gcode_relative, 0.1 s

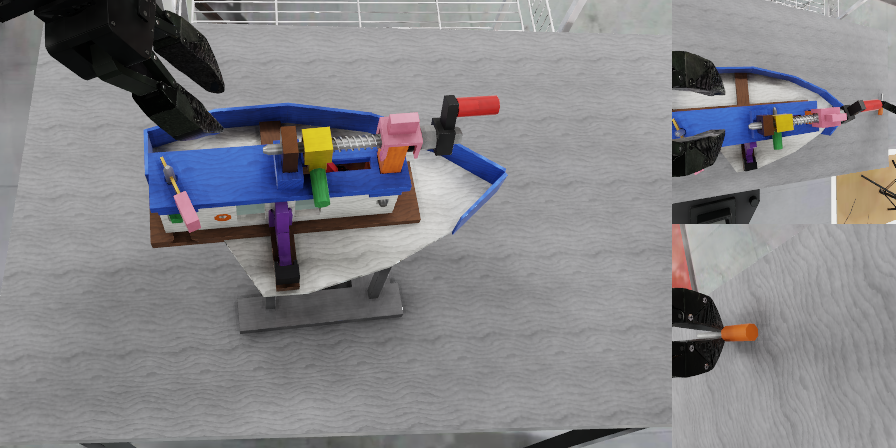R 526 -610 24, 41 -12 -90, 28 96 0, 6. L 501 44 334, 0 -48 -88, -100 2 -1, 36. Camera 153 3 867, 40 -10 -91, -6 -99 8

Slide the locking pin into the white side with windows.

T1 G91 G1 X0.3 Y-0.2 Z11.0 A0.0 B0.0 C0.0 S0.0
T2 G91 G1 X0.0 Y0.0 Z0.0 A0.0 B0.0 C0.0 S36.2
